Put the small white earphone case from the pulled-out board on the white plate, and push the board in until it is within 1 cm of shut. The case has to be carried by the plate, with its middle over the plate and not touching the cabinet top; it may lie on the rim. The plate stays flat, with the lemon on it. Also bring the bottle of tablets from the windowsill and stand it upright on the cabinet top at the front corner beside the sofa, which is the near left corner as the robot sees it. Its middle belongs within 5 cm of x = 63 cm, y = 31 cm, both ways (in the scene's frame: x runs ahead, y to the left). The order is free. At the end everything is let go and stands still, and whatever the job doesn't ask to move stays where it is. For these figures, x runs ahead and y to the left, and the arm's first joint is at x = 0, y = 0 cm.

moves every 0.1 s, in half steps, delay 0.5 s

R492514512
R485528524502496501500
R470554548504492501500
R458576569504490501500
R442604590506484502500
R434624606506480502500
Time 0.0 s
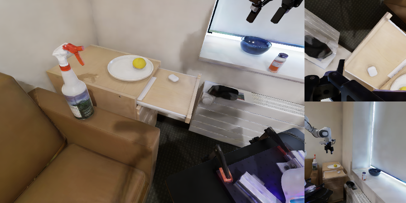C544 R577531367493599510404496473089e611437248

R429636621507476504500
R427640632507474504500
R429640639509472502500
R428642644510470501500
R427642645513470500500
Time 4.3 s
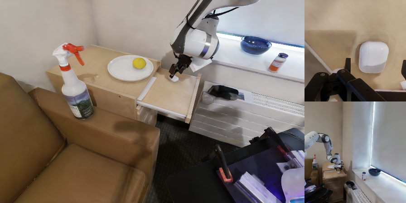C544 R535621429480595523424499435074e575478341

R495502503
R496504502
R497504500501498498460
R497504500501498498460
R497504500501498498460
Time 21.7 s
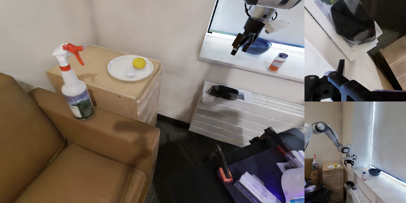C544 R613582428496600504414499450090e601453327

R660512518493502496500
R646518516494498498500
R622520514494496498500
R604520510496494499500
R583516504496494499500
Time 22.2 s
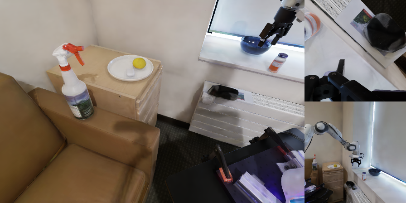C544 R645572432499600503406500465090e610455329

R567512501
R552510497
R543508492
R533506489
R529504485
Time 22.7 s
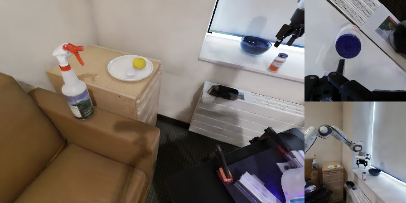C544 R667574436500600501405501467090e618464335

R524504484
R523504482
R524504481
R520504483
R515502489
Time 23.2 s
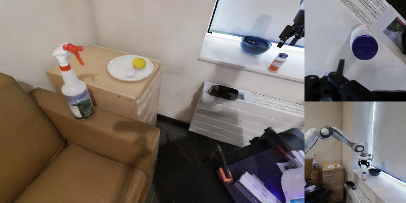C544 R673575439501600501406501467090e621468337

R505502494
hold
R494500500
R494500500
R494500500
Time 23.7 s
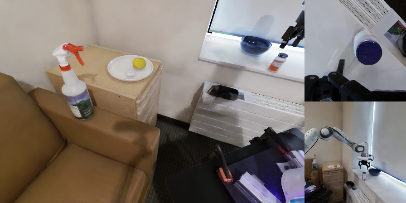C544 R675575437500600500406500466090e622468337

hold
hold
hold
hold
R504514501
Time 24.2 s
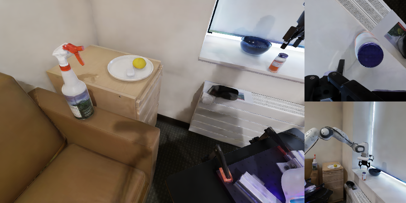C544 R676575436500600500406500465090e622468337

R507530504
R509554505
R512574508
R514578512
R511574515
R511558517506502500500
R510544519507502501500
R510526519507502501500
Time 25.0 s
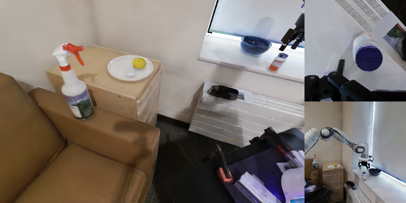C544 R675579435500600498406499465090e623470338

R509514518507502501500
R509506518507502501500
R506504518507502501500
R506504518507502501500
R506506515507502501500
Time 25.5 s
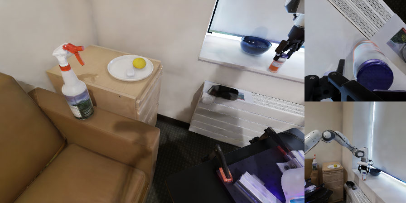C544 R676591435500600497406499465090e624475341

R505506512506500500460
R504506508504500501460
R502504504502500501460
R500504503502500501460
R500502500500498500460
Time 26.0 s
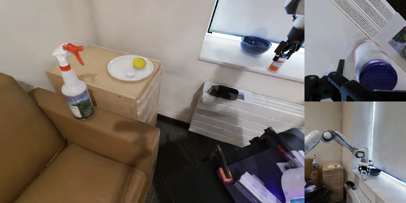C544 R676592436500600498406500465090e624476341

R500500500500498500460
R498500499500498500460
R498500499500500500460
R498480499500500500460
R496460499
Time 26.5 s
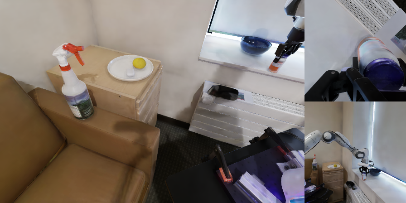C544 R677593437500600500406500466054e625477341

R470434493
R443412483
R389416467497498500490
R342432445494498500490
R309454428492496501490
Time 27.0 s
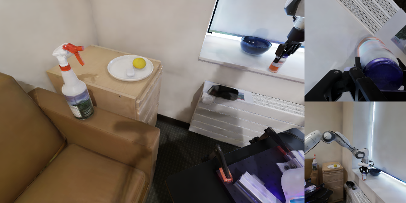C544 R677593437500600500406500466050e624476341

R302470419494494498490
R305478414495492496490
R312480412497492495490
R318480412498492496490
R322480413498492496490
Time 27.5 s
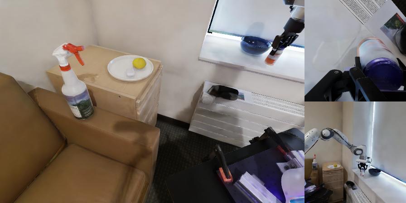C544 R663583440499600502407500462050e619469338

R325480415498490496490
R328480418498490496490
R330482422500488494490
R332484423500488494490
R334486427500488494490
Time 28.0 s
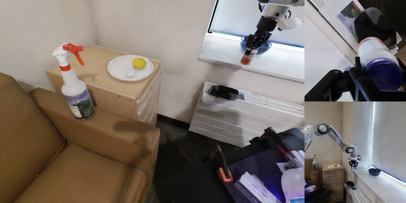C544 R625582432498600501411499455050e605457331

R335486429501488496490
R337488433502488494490
R338488434502490494490
R340490435502490494490
R342492440501490496490
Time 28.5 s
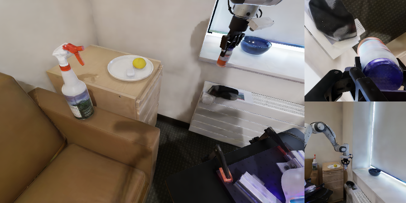C544 R589582423498600500416498445050e594451324

R342494442502490494490
R344496449501490493490
R340498457501492493490
R336504461501492493490
R337508464498494493490
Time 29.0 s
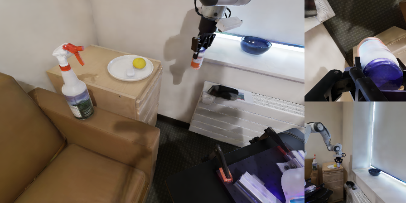C544 R552582414498600500423498436050e584450321

R335510466498496493490
R341510468499500492490
R346508472498502490490
R360518476498504490490
R372528481501504490490
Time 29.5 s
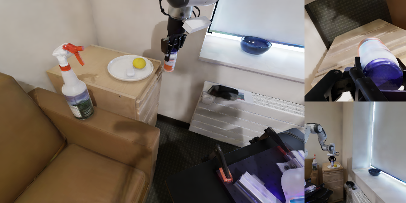C544 R518582404497600501429498429050e574452319

R404552490501506490490
R430572493501506490490
R463582500501506490490
R485582506501504490490
R497570510502504491490
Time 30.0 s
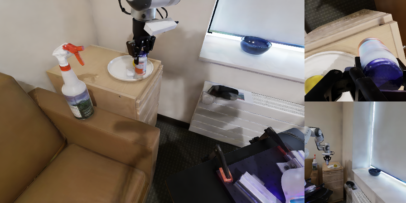C544 R485583396496600500432497427050e561461320

R501556511504504493490
R502540510505504494490
R504530508505504494490
R504520508505504494490
R505514507505504494490
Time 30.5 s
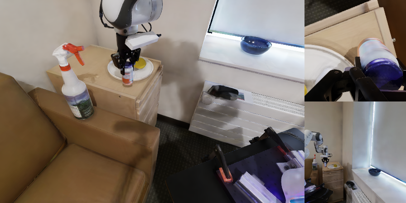C544 R473596393497600498431497427050e552472324

R505506507505504494490
R508502506505504494490
R508500506505504494490
R508498506505504494490
R509498505505504494490
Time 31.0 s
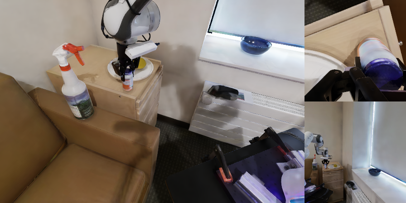C544 R472604394498600497431497427050e550478326

R509500505505504494490
R507500504505502494490
R506500500504502495490
hold
hold
hold
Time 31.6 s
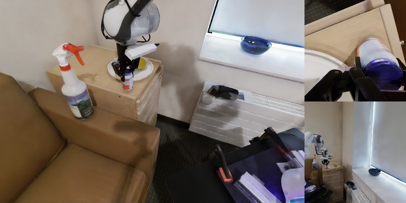C544 R472605394498600498431497428050e550479326

R503498500
R504498501
R503498500
hold
hold
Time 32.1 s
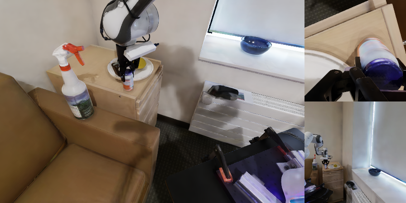C544 R473605395500600500430500429050e549479326

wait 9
R503498497500500500540
R503496497500500500540
R503496497500500500540
R503496497500500500531
R504482495498500499522
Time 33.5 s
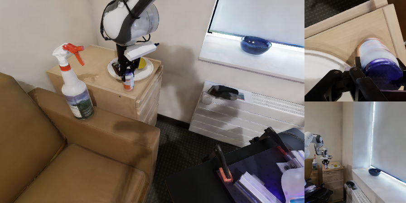C544 R473605395500600500430501429050e549479326

R504470495498500499513
R504442495
R504422495
R512412486
R518412479
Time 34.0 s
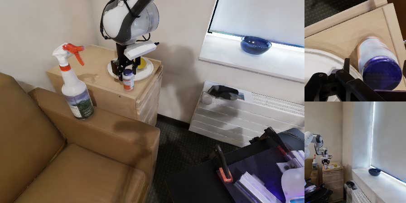C544 R473604395500600501430501429081e550478325

R526430469
R531448463
R530468465
R527480468
R521488476
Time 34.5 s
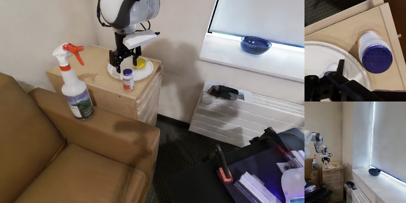C544 R473593396500600502430501429090e552472323

R514492480
R506494487
R501498493
R498500496
R497502497
